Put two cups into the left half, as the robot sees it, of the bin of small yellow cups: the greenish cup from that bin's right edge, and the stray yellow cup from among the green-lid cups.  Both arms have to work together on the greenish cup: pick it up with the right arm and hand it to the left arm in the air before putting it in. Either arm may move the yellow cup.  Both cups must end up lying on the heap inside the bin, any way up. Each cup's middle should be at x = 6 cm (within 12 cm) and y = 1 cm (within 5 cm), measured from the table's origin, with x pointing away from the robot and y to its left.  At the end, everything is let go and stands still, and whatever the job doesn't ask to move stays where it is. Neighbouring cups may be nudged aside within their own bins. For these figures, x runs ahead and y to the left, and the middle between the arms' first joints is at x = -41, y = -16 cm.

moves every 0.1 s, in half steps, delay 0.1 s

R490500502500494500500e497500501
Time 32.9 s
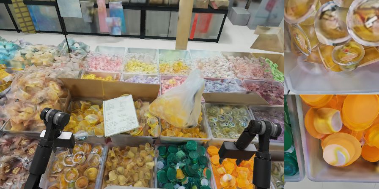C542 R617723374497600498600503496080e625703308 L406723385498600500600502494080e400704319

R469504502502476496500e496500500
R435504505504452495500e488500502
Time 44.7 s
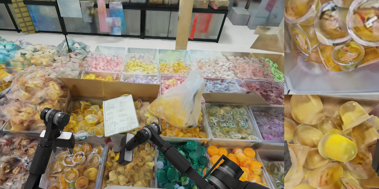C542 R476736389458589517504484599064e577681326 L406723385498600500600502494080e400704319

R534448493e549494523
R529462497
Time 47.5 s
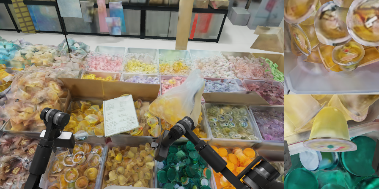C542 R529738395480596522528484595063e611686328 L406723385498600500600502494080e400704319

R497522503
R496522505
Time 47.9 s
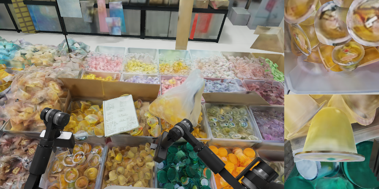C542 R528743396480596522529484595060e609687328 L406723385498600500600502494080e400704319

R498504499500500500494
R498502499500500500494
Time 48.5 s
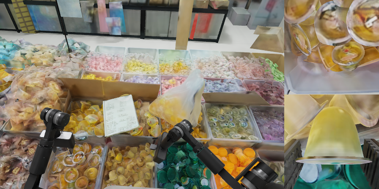C542 R528744396480596522529484595046e609687327 L406723385498600500600502494080e400704319

R500500500500500500487
R500500500500500500494
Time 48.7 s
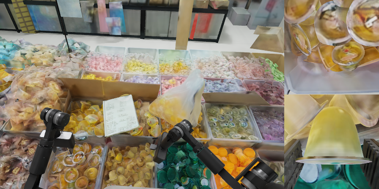C542 R528744396480596522529484595045e609687327 L406723385498600500600502494080e400704319

R500500500500500500494
R500478496500500500494
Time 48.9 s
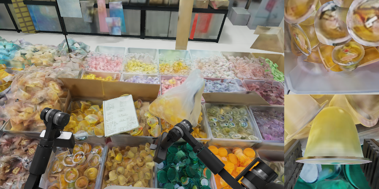C542 R528744396480596522529484595045e609687327 L406723385498600500600502494080e400704319

R499458491500500500504
R500448489
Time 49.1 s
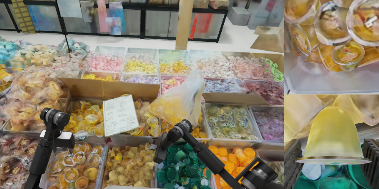C542 R527741394481596521528485595045e609687328 L406723385498600500600502494080e400704319

R499444491
R499468497
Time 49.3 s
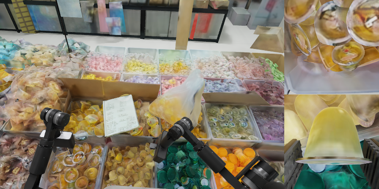C542 R527736393480596521528485595045e609686329 L406723385498600500600502494080e400704319

R499490502
hold
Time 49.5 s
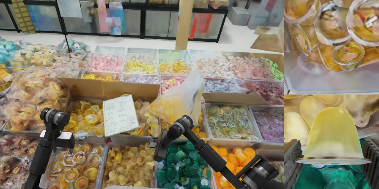C542 R526733392480596521528484595045e610685329 L406723385498600500600502494080e400704319

hold
R488488497499496508500 L516490498499500493500
R474478494499494517500 L534478497499500487500
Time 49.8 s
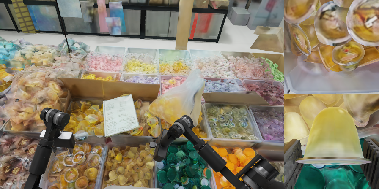C542 R526732392479595521527485595045e610685329 L407723385499600499600501494080e401704319

R462466493501494524500 L551466498500500480500
R455460489501492529500 L560460497499498476500
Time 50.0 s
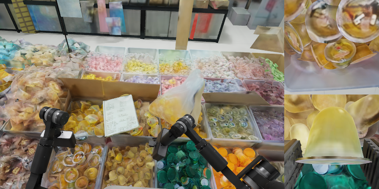C542 R522729392471594520526487596045e611686329 L411721384505600498600495494080e404703320

R453458489502492531500 L566456498500498474493
R452458486502492531500 L571454497499500471493
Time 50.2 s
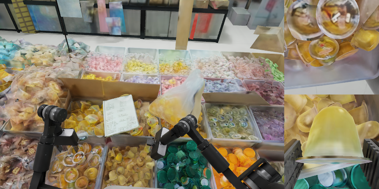C542 R517724391460589520524489596045e611687327 L417716384514599498599486495078e409702322

R450456485500492530500 L571452497499500471495
R449456487500492530500 L571452497501498472500
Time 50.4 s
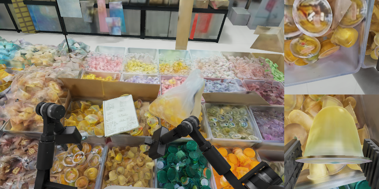C542 R511719389449584519522492597045e612689325 L424712383524597497597475495073e415700324

R451458488502492531500 L571452497499498471500
R450456485501490533500 L571454495499500471500
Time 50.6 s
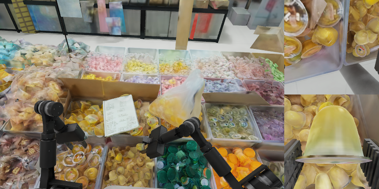C542 R506714388439577517520494598045e611691323 L432707383534594497594465496072e421698325

R452458486499490532500 L572452498499500471494
R449458487499492532500 L571452495499500471494e530486506
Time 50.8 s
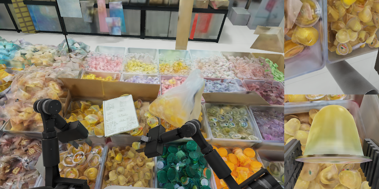C542 R501709386429568515516495599045e610693321 L439702382544590497590456496070e427696326

R449456487500492530500 L571452495499500471495e519492501
R450456485500492530500 L565454495498500473500
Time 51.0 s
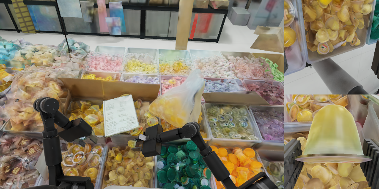C542 R495704385420559513513497599045e608695319 L447696382554584496584446497066e431694327

R447456486501492533500 L568454494498498473500
R448456484499490532500 L570452495499498471500e525496493
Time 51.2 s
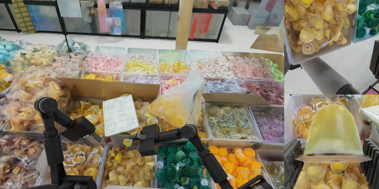C542 R490699384413549510510497599045e605697317 L454692381562578496578438497064e434693327

R450458485498490530500 L565456495500500474495e508504492
R453460489501492529500 L552466496500500480495
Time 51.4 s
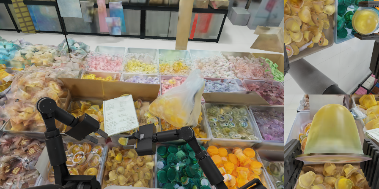C542 R484694382408538507507498600045e601699314 L462685381571571496571429498062e438692327

R463470491499494523500 L541472496499500482500
R471478492499496517500 L535478495499500487500e490510493
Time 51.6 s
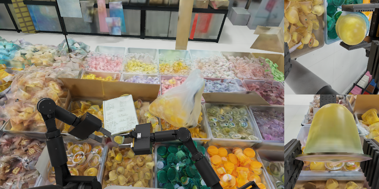C542 R480690381404529504504498600045e597699313 L467682381575566496566425498060e439692326

R484488496501498509500 L518488499500500494500e476514496
R494496498 L498504499
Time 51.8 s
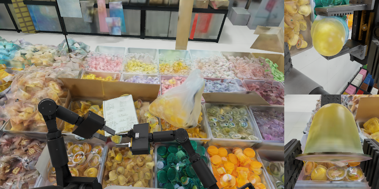C542 R477688380403524503503498600045e595700312 L471679380579562496562421498059e439693326

hold
hold
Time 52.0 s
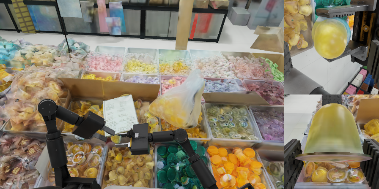C542 R477687380403523503503498600045e594700311 L471680380578562496562421498059e438693325

hold
R489492500
R478484500
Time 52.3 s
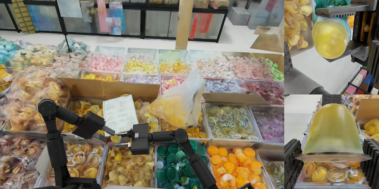C542 R476687380403523503503499600045e594700312 L471680380578562496562421498059e438693325

R473480497
R473478497
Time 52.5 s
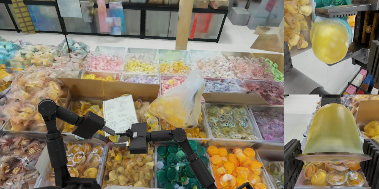C542 R474686380403523503503499600045e592699312 L471680380578562496562421498059e438693325

R475480498
R477482499e497486516
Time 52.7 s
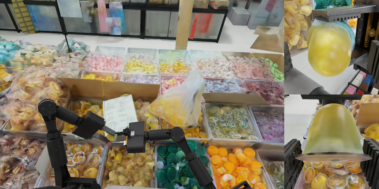C542 R472684380403523503503499600045e591698313 L471680380578562496562421498059e438693325

R487490499e503490512
hold
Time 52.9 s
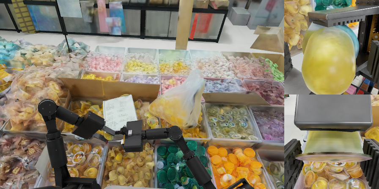C542 R469682380403522503503499600045e590697314 L471680380578562496562421498059e438693325

hold
hold
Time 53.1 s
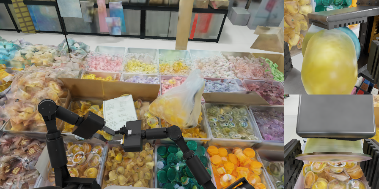C542 R469681380403522503503499600045e590697315 L471680380578562496562421498059e438693325

L498500499500500500494
L500500500500500500494
L500500500500500500487
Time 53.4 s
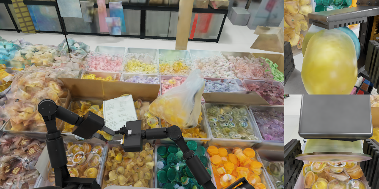C542 R469681380403522503503499600045e590697315 L471680380578562496562421498055e438693325

L500500500500500500487
L500500500498500499487
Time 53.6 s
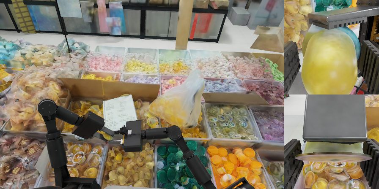C542 R469681380403522503503499600045e590697315 L471680380578562496562421498045e438693325

L500500500500500500487
L500500500500500500487
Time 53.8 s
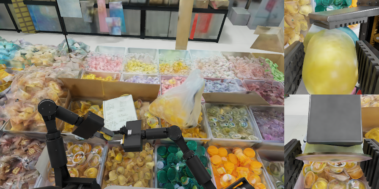C542 R469681380403522503503499600045e590697315 L471680380579562496562421498037e438693325

L501500498500500500487
L500498500500500500494
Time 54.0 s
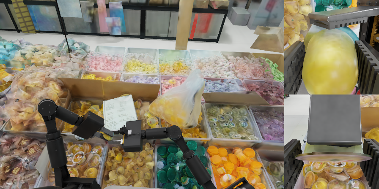C542 R469681380403522503503499600045e590697315 L471680380579562496562421498036e438693325

L500500500500500500494
L500500500500500500494
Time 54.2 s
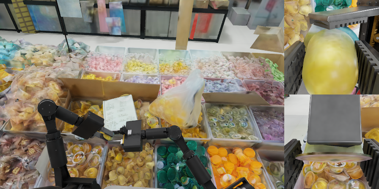C542 R469681380403522503503498600045e590697315 L471680380579562496562421498036e438693325

L500500500500500500504
hold
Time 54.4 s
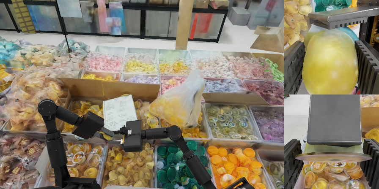C542 R469681380403522503503498600045e590697315 L471680380579562496562421498036e438693325

hold
R500500500500500500517
R500500500500500500517
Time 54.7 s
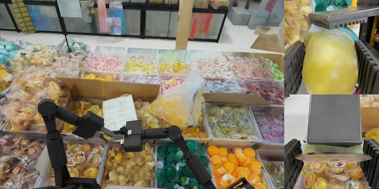C542 R469681380403522503503499600051e590697315 L471680380579562496562421498036e438693325

R500500500500500500506
hold
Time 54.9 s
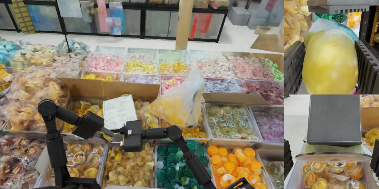C542 R469681380403522503503499600062e590697315 L471680380579562496562421498036e438693325

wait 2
R520484500
R540470497
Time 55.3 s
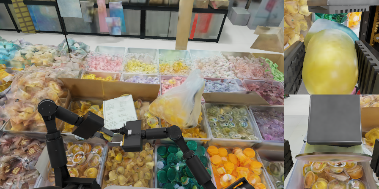C542 R469681380403522503503499600062e591697315 L471680380579562496562421498036e438693325

R557462498501500498507
R565456499501502498507
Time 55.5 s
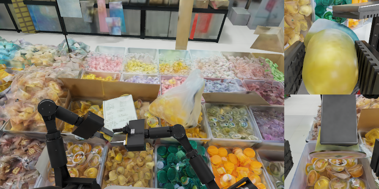C542 R474677379403523502502499600064e594697316 L471680380579562496562421498036e438693325

R556462502
R545472502
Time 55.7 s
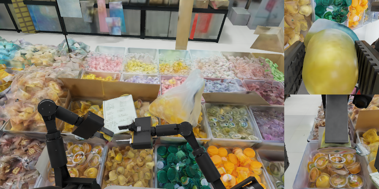C542 R480673379403523503503499600068e598697317 L471680380579562496562421498036e438693325

R523486501
R506498502
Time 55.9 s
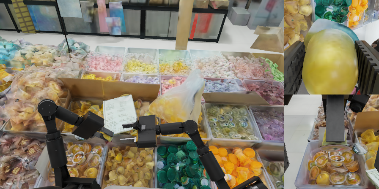C542 R484670379403523503503499600068e601696317 L471680380579562496562421498036e438693325

hold
hold
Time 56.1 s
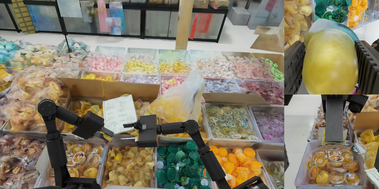C542 R485670379403523503503499600068e602696317 L471680380579562496562421498036e438693325

L502508501498500504500e498502499
L505532504495500511500e491508496
L510562507492498523500e482516492
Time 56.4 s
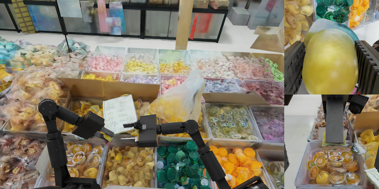C542 R485670379403523503503499600068e602696317 L471681381577564496564423499036e437694325

L510592507490498535500e475522487
L508616501489498545500e468526484
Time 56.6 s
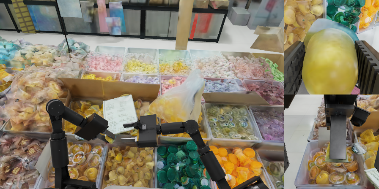C542 R485670379403523503503499600068e602696317 L472689382570571495571430502036e435695324

L503632497493498552500e465530481
L496640490498502556500e464530476
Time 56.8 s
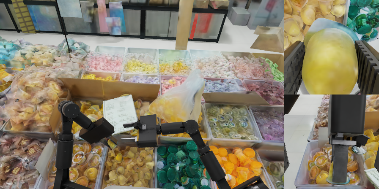C542 R485670379403523503503499600068e602696317 L473702383556582494583444505036e432698322

L488640482500504556500e465528474
L485632479503506554500e467528475
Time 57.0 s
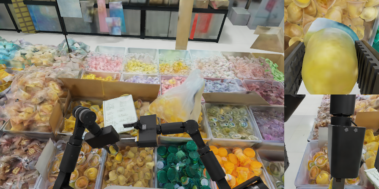C542 R485670379403523503503499600068e602696317 L472717382538592493593462505036e428701320

L482618477508510549500e470524474
L482596477509512541500e475522476
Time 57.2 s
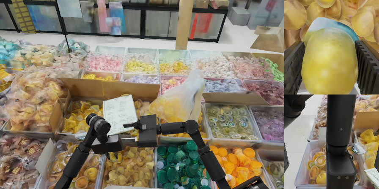C542 R485670379403523503503499600068e602696317 L470730380519598495598481502036e425704318

L484570480507508529500e483516480
L491542485506506518500e488510486
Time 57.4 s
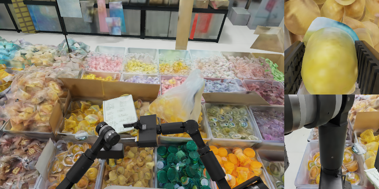C542 R485670379403523503503499600068e602696317 L469739378505600498600495498036e423706316

L497518492501504507500e493504495
L499504497
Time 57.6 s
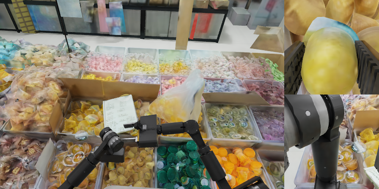C542 R485671379403524503503499600068e602696317 L468743377500600500600500496036e422707314

hold
hold
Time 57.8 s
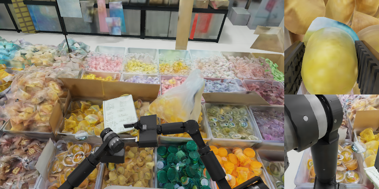C542 R485671379403524503503499600068e602696317 L468743377499600500600500496036e422707314

hold
L500506500
L500514500
L500516500
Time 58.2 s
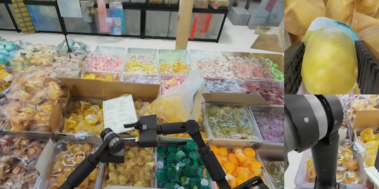C542 R485671379403524503503499600068e602696317 L468744377500600500600500496036e422707314

L498516499e473498508
L498516499e469498513
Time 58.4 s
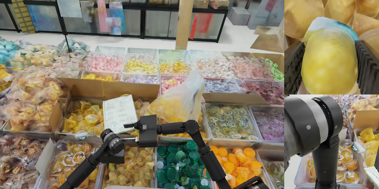C542 R485671379403524503503499600068e602696317 L468746377500600500600500496036e421707314

L493516501
L497514501
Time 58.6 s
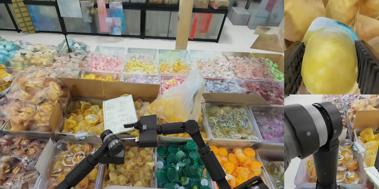C542 R485671379403524503503499600068e602696317 L468747377500600500600500496036e418707315

L500510500
L501510498e482498507
